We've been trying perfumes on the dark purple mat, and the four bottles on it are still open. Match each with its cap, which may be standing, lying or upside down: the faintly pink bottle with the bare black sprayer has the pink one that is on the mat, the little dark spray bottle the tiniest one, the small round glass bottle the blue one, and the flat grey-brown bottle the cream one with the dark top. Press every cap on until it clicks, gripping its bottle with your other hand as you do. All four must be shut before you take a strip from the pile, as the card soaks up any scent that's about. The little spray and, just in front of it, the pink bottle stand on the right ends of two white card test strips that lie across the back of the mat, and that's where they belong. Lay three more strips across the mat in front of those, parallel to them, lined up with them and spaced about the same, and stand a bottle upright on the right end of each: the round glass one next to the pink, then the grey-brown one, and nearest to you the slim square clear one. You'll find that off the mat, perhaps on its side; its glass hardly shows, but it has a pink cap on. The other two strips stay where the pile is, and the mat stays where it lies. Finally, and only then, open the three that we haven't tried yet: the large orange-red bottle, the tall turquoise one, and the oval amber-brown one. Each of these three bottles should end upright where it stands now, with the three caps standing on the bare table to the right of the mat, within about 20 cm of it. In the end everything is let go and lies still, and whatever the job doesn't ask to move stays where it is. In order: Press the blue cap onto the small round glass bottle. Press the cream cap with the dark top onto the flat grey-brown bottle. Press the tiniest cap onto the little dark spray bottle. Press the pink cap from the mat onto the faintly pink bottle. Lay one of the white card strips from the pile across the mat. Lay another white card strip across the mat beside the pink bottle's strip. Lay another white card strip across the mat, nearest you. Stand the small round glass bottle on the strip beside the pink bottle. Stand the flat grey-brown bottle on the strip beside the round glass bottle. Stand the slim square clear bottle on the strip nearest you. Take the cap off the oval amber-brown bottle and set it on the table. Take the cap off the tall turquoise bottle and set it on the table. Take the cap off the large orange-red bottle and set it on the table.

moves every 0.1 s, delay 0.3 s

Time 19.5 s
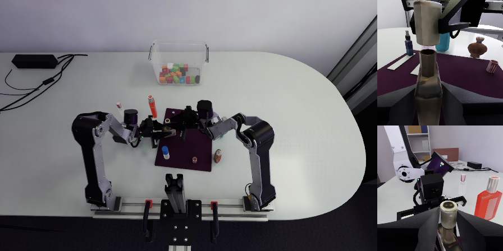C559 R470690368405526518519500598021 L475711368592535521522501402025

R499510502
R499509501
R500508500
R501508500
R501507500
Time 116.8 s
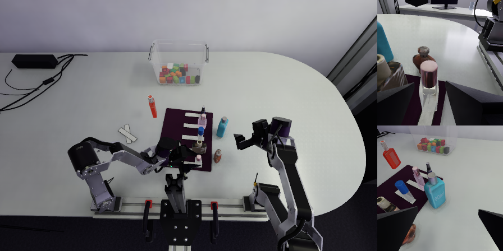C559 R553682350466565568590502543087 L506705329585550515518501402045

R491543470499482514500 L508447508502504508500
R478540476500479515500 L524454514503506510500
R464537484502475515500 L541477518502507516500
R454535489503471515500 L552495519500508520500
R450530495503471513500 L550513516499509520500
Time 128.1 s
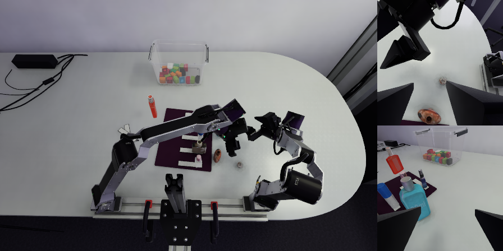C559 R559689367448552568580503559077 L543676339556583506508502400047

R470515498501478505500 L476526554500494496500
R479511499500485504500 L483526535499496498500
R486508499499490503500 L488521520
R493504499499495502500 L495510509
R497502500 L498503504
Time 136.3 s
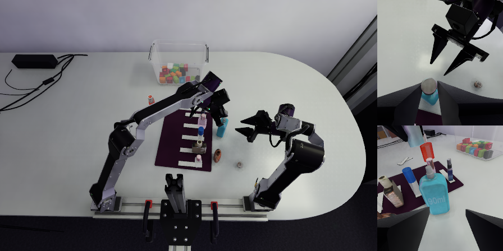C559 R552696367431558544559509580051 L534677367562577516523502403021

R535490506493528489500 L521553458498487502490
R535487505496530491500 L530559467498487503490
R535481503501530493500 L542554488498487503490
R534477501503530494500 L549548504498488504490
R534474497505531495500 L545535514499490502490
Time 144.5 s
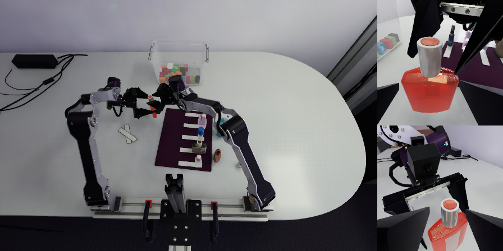C559 R449691401416543532535500594044 L451704402585549520521502402081

R499498500500500501479 L501502500499500501460
R499498501500500501479 L501502501499500501460
R498492501501500502490 L501505500
R497486502503500503490 L500507499498500501490
R496480503504500504490 L500511496497499502490
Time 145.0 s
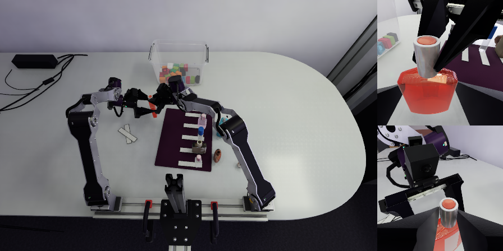C559 R449691402416543533536499593022 L452705401585550519521501402071

R495473503506499505490 L499515495496499503490
R494467504507499506490 L499517494495499503490
R493460505509499507490 L498520493494499504490
R492456505510498508490 L498521493494499504490
R492452506511498509490 L498521493494499504490
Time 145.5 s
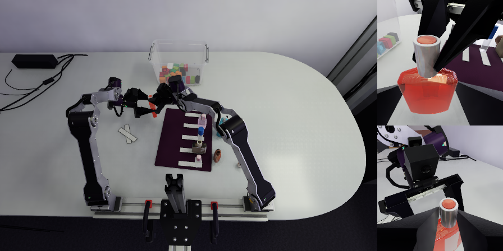C559 R449691402416543533537499593022 L452705402585550519522501402071

R492453506510498508490 L498521493494499504490
R492455505510499508490 L498521492494500504490
R496459502506499504490 L499521491494500504490
R499465499501500500490 L500521490494500503490
R500468498499500498490 L501515493496500502490
R502479497498501497490 L502508495498501501490
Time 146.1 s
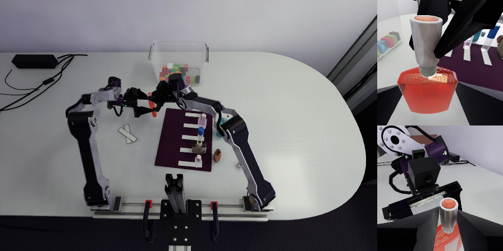C559 R448686403415540534536498593022 L451705402584550520522502403071

R503492498498501498490 L503504496499501500490
R502499499 L503501498500501499490
L503501497
L502502497
L502502497
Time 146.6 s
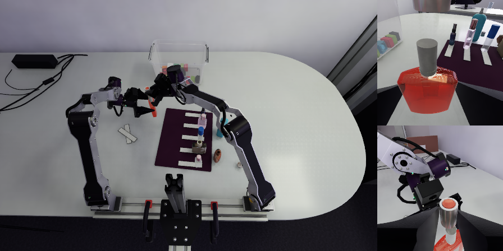C559 R448677402415542532536500593022 L451705402584550520522501403071

L502502497
L502502498
L502502497
L501502498
L500502498
hold
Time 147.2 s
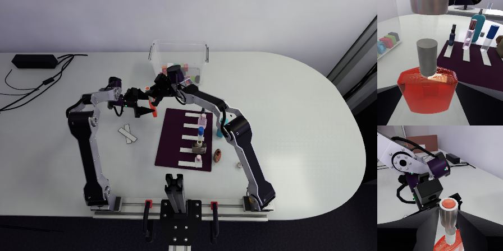C559 R448677402415542533536500593023 L452705402584550520522501402071

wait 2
R503492500 L500501499500500500518
R505484500 L500501500500500500518
R518487499501499500490 L500501500499500500515
R531492498502498501490 L499496502
R551504497501498501490 L491492501
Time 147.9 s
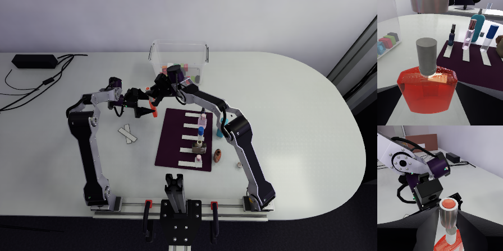C559 R449676401416543532536501593023 L452706402584550519522501402079

R565512497 L482490500
R574513496500499501490 L469485498
R576508495 L461478498
R577501497501500501490 L470467501
R577497496501499501490 L483459504
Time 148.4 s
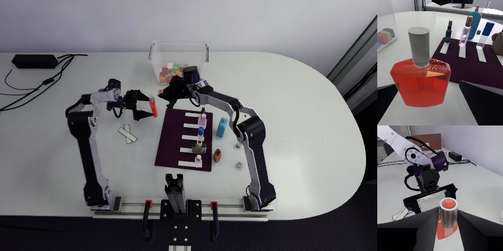C559 R466678397414543528531500595023 L449706399584551517520499402088

R577496496 L494463505503499500500
R577496496500501501490 L499471504504500500500
R577498495500500501490 L500483503
R577499496499500501490 L500491502
R570512498499501501490 L499495501
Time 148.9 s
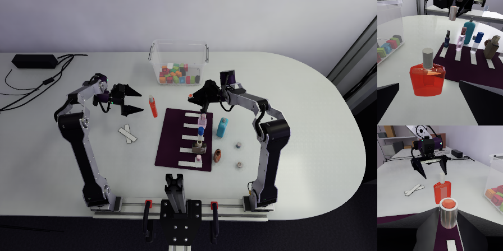C559 R499680393412542524525499597023 L440694398584551518521499402088

R562524500499501502490 L499496501
R544548500497500502490 L500497501
R531565500496500502490 L500497502
R519568499496499502490 L500498501
R512564498496499502490 L499498501
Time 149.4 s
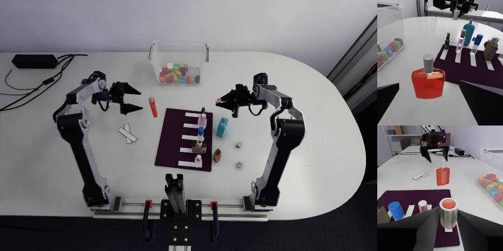C559 R529685390411542520520495598023 L440692399584551518521500402088

R508547500497500502490
R505533501
R503521502
R502515502
R502508502
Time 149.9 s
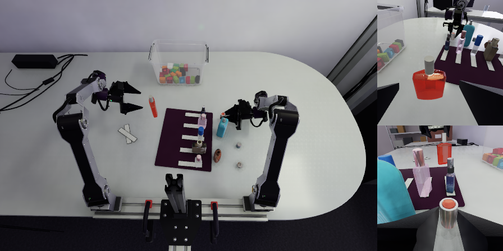C559 R535711389410542516518501598023 L440691399584551519521501402088

R502504501
R502501502
R502500502
R502500502
R502500502
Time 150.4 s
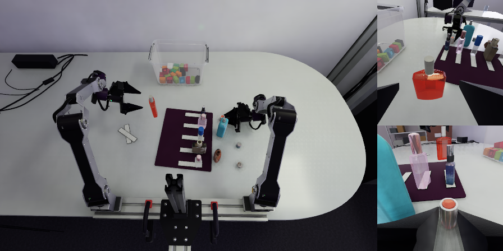C559 R535716389410541516518501598023 L440691399584551519521501402088

R502500502
hold
hold
hold
hold
R500500500501500500517
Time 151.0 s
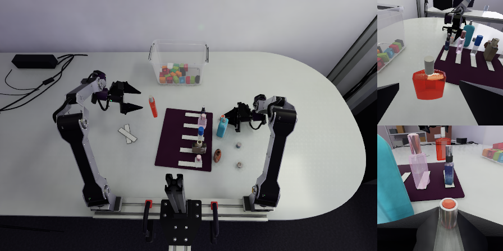C559 R536716389410540517518501598023 L440691399584551519521501402088

R500500500501500500517
R500500499500500500514
hold
hold
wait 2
R506497498
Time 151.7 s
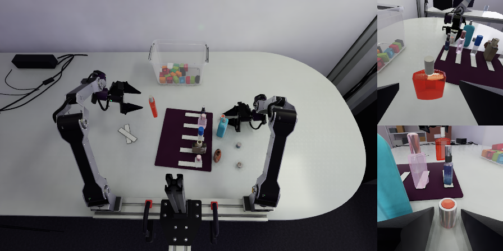C559 R536716390410540517518499598038 L440691399584551519521501402088

R513495497
R523485497
R529475498
R526468500
R521465501
R512473501
R508481501
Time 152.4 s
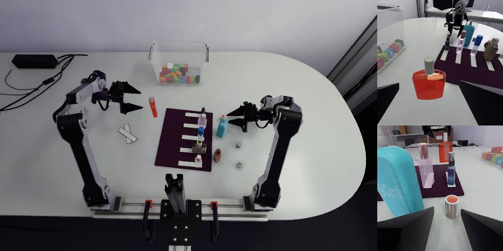C559 R543710387410540516517500598038 L440691399584551519521501402088

R504491501
R502497500
hold
hold
hold
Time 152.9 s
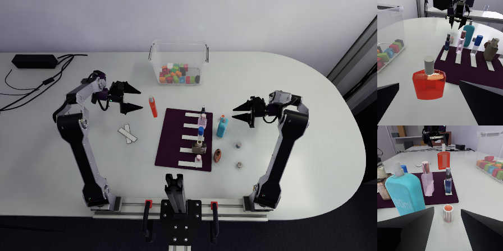C559 R548701387410539517519500598038 L440691399584551519521501402088

hold
hold
hold
hold
hold
hold
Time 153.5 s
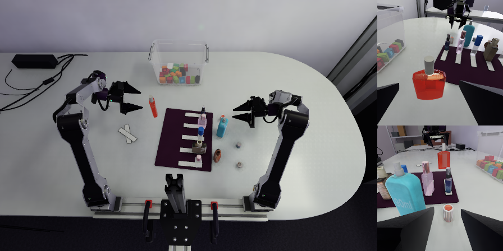C559 R548701387410540517518500598038 L440691399584551519521501402088

hold
hold
hold
hold
hold
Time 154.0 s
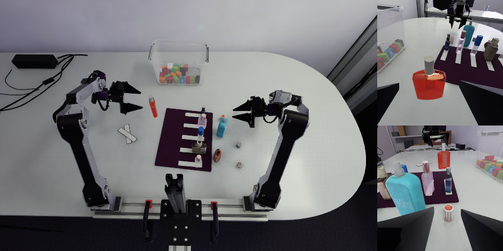C559 R548701387410540517518500598038 L440691399584551519521501402088

done
